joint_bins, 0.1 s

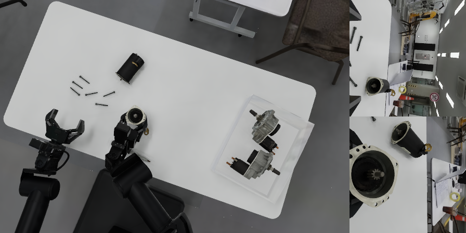R joints -23 -2 64 -77 -49 11 -62, 475 82 67, 84 -1 -55, -1 -100 1, 62. L joints 26 1 12 -93 12 -20 -15, 405 318 106, 100 -1 -4, -1 -100 8, 107. Camera 430 -98 1156, 9 4 -99, 36 -93 0

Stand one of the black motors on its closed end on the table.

124 127 134 130 123 124 126 51 128 128 128 128 128 128 128 255
